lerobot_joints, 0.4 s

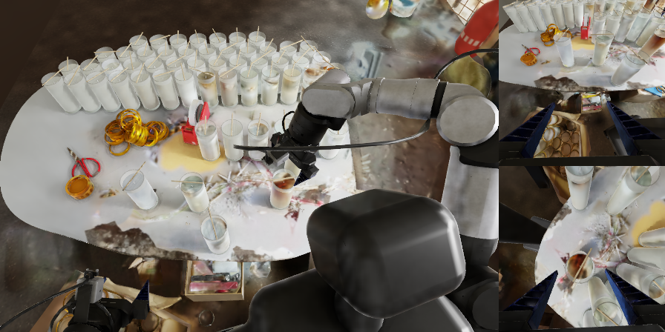R joints 40 -167 -56 -86 25 -64 16, 388 -61 202, -11 33 -94, 95 32 0, 95. L joints 66 50 69 -131 124 53 137, 238 414 195, 74 -31 -60, -39 -92 -1, 103. Camera 27 164 921, 49 -16 -85, -33 -94 -1
{"right_j1.pos": 40.4, "right_j2.pos": -167.0, "right_j3.pos": -55.5, "right_j4.pos": -86.5, "right_j5.pos": 24.9, "right_j6.pos": -63.7, "right_j7.pos": 15.7, "right_grip.pos": 92, "left_j1.pos": 66.1, "left_j2.pos": 49.9, "left_j3.pos": 69.4, "left_j4.pos": -130.8, "left_j5.pos": 124.5, "left_j6.pos": 52.9, "left_j7.pos": 136.5, "left_grip.pos": 100}

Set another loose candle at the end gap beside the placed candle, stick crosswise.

{"right_j1.pos": 44.5, "right_j2.pos": -168.3, "right_j3.pos": -53.3, "right_j4.pos": -91.7, "right_j5.pos": 27.1, "right_j6.pos": -54.2, "right_j7.pos": 17.6, "right_grip.pos": 92, "left_j1.pos": 66.1, "left_j2.pos": 49.9, "left_j3.pos": 69.4, "left_j4.pos": -130.8, "left_j5.pos": 124.5, "left_j6.pos": 52.9, "left_j7.pos": 136.5, "left_grip.pos": 100}
